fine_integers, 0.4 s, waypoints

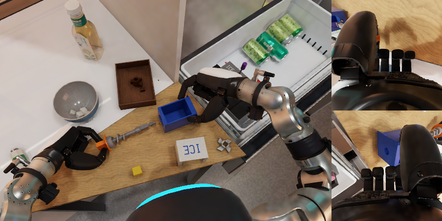R 311 -102 79, -10 92 -38, 99 12 3, 53, tips -66 65 189, -70 137 195, -56 85 122, -74 95 117, -93 101 109. L 269 140 39, 4 -82 -58, -98 -14 13, 12, tips -24 -81 192, -25 -114 197, -29 -83 134, -49 -88 131, -70 -93 128. Camera 72 19 630, 40 -10 -91, -25 -97 0
31080,-10220,7925,-13731,-15753,-9543,5338,-6609,6517,18890,-7038,13650,19478,-5591,8516,12197,-7429,9493,11674,-9253,10131,10863,26858,14014,3914,17931,-14533,8044,1152,-2401,-8099,19156,-2530,-11376,19709,-2911,-8310,13427,-4909,-8751,13061,-6992,-9278,12810

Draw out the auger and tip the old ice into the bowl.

30853,-10397,7579,-13727,-15763,-9384,3790,-6620,6451,18901,-7036,13608,19467,-5585,8519,12188,-7428,9493,11674,-9251,10131,10861,26881,14026,3962,17896,-14521,8042,0,-2417,-7948,19231,-2530,-11374,19708,-2911,-8311,13427,-4909,-8751,13061,-6991,-9278,12807
